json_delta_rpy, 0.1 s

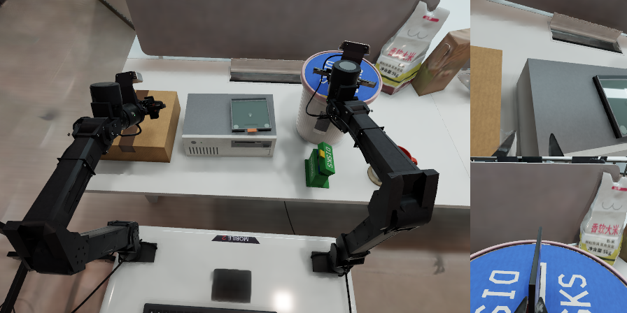R 496 -298 327, 93 -32 -16, -32 -95 0, 3. L 363 253 265, 81 -31 -50, -13 -92 36, 23. Camera -186 -9 864, 54 3 -84, 6 -100 1

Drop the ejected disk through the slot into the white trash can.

{"right": {"position": {"x": -0.1, "y": 0.0, "z": -1.8}, "grip": 0.00}}
